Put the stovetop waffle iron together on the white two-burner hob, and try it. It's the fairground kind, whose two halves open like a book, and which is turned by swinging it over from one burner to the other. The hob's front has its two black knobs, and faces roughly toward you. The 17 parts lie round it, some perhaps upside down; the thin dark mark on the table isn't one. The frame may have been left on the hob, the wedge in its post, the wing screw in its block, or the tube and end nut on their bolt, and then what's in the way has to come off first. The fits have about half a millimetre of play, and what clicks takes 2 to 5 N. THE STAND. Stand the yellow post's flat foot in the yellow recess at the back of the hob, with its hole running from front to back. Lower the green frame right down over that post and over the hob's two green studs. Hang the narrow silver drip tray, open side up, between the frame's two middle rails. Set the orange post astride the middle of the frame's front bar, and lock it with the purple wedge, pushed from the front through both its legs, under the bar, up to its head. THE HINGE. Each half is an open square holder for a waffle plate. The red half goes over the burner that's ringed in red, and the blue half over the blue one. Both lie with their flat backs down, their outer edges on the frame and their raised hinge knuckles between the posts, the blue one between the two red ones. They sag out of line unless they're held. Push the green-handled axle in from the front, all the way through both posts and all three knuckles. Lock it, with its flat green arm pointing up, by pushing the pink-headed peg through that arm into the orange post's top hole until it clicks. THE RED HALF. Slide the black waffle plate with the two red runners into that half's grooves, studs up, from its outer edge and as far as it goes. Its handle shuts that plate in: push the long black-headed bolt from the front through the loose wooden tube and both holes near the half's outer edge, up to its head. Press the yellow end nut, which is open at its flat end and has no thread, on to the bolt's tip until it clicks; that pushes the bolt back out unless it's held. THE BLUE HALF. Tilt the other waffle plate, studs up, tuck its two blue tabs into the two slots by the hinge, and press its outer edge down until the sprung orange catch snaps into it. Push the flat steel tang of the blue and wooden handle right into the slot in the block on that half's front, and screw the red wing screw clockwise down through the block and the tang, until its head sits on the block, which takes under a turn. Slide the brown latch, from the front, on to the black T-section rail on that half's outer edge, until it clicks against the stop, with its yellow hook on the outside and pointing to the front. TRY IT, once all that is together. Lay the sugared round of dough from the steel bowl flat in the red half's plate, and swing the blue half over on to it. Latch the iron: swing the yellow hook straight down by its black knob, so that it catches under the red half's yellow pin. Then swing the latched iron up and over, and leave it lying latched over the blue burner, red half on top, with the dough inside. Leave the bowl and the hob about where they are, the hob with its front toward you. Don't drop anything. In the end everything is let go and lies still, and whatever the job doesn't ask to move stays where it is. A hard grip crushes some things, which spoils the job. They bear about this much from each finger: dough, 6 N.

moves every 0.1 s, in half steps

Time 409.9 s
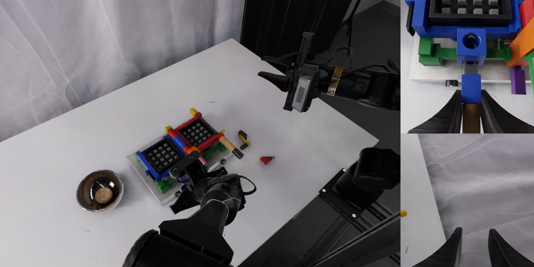C552 R534592369415514550509409541028 L491660328465582544578499563018

L494502508
L492502511
L490500513
L492500511
L492502511
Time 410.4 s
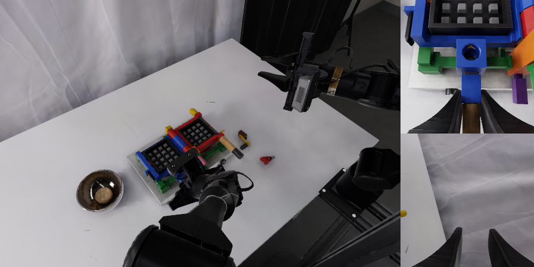C552 R534592369415514550509409541028 L490660330464582545578500563018

L492502511
L492502511
L493500510
L494500508
L492500507
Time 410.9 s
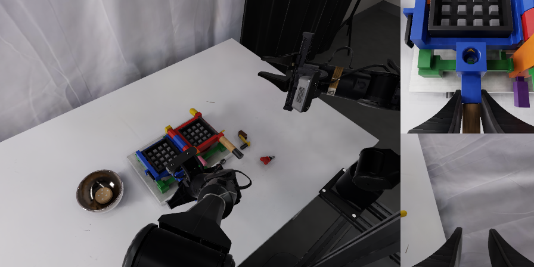C552 R534592369415514550509409541028 L489661331463582544578501563018

L494500508
L492500507
L492500507
L492500507
L492500507
L492500507
L494500508
L494500508
L492500507
L494500508
L496500505
L499498502
L499500502500498500514
L499500502501498498509
L500500503501500498505
hold
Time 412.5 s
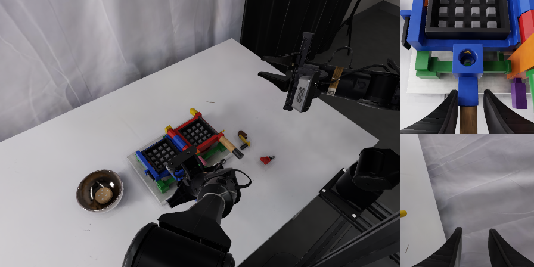C552 R534592369415514550509409541028 L489660331464582545578500562026

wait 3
L506486489
L513470480
R498522513494506491518 L498454469498500499500
R492544527487512480518 L482444461494500498500
R491564536483514472509 L456444455492504497500
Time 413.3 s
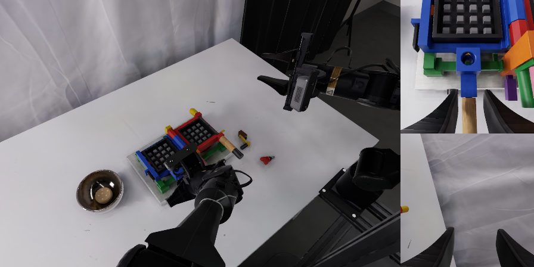C552 R534595371417519553506410542045 L489653329467582546579498561026

R490574537480516467500 L439450452491506496500
R490566530482512471500 L441462456492506497500
R492570524481512468500 L445460456495510496500
R494574521480510467500 L448456456500514497500
R496566515482510471500 L459462462501514496500
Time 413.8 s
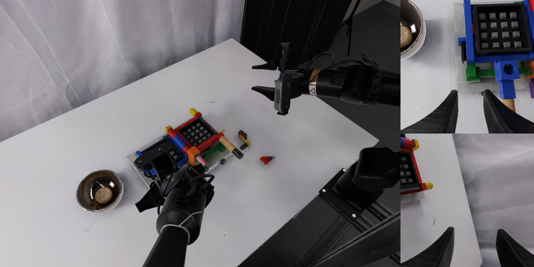C552 R533609377428542556493416554045 L476643321470584545582499557026

R497570510481508468500 L463458462507516498500
R500576507480508467500 L463452462511516498500
R501562506483506472500 L471460468511514498500
R503568500480506470500 L471456468515516504500
R504572495478506466500 L469450464517518508500
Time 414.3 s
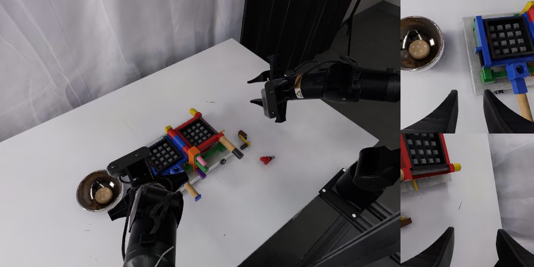C552 R534622379441561553480426564045 L468634314475581553587496548026

R504562495482504471500 L474456471517514508500
R507564490480502470500 L476450469519514512500
R508568486478502466500 L474444465524514515500
R507558488482502471500 L477452470521512516500
R512564481478502469500 L484456475520512517500
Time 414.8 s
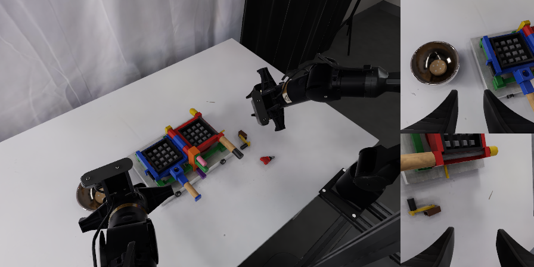C552 R536634377457578545469440574045 L462624308472571565592499540026

R515570474476500465500 L484458475518508519500
R518576466471500458500 L490470483515506514500
R521578458468498456500 L498482493510504507500
R525574454467498458500 L503494500
R527570450467496458500 L503498500
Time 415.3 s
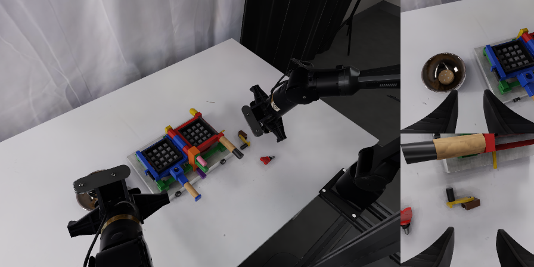C552 R540648371479593529457464583045 L460619305470565570593504536026

R528564446464494458500 L503498500
R526556445466494462500 L504498501
R520538457474494471500 L504498501
R517530460476494475500
R516526462480494477500
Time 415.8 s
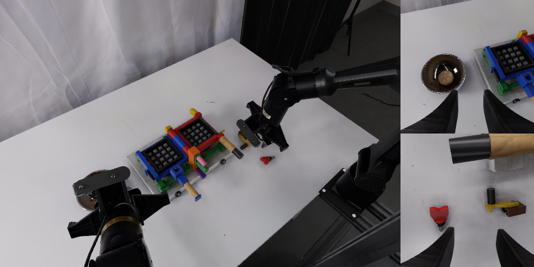C552 R544656364498599512451488586045 L460619305470564571593504536026

R516526462478496479500
R516522465480496480500
R510516473486496485500
R508512476488496486500
R508512476487496488500
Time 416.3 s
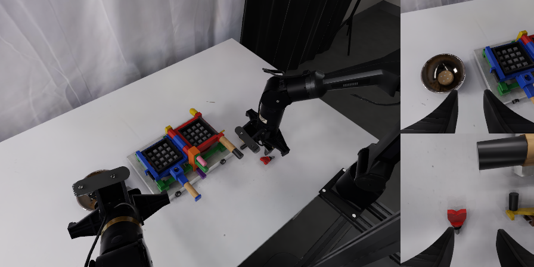C552 R545659360506600504450499586045 L460619305470564571593503537026

R511512476485496486500
R512512474485494486500
R511512476485494486500
R508508479488496489500
R506506485492496491500
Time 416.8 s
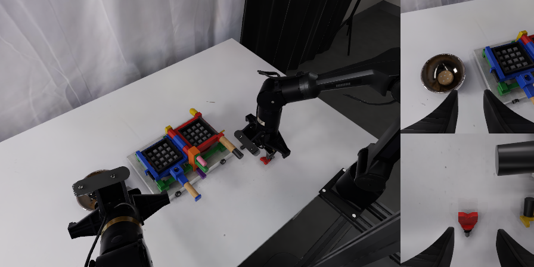C552 R547661357511599498449508586045 L460619305470564571593503537026

R504504488495498494500
R503504490496498495500
R503504490496498495500
R503504490496498495500
R503502492496498495500
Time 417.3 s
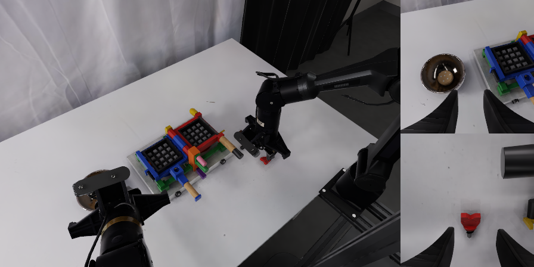C552 R547661356513599497449510585045 L460619305470564571593503537026

R502500494
hold
hold
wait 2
R503514500
R504528498
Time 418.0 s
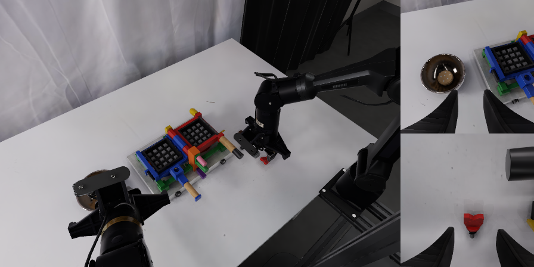C552 R547662355515599496449512585045 L460619305470564571593503537026

R506536499500498503500
R506538499
R503526500
R503522500
R503520500
